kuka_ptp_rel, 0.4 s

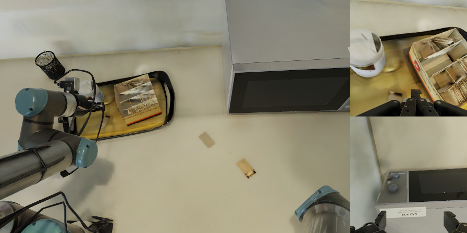R joints 44 -127 111 -94 -70 -40, 368 -459 430, 47 0 -88, 3 100 1, 87. L joints 75 -91 144 -172 -95 167, 461 393 106, 44 -21 -87, -9 -98 19, 1. Camera 7 0 876, 47 13 -87, 6 -99 -11

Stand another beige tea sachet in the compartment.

R: GRIP(87.5)
L: PTP_REL {A1 -0.14, A2 1.38, A3 3.01, A4 -4.60, A5 1.93, A6 3.87}
L: GRIP(41.1)
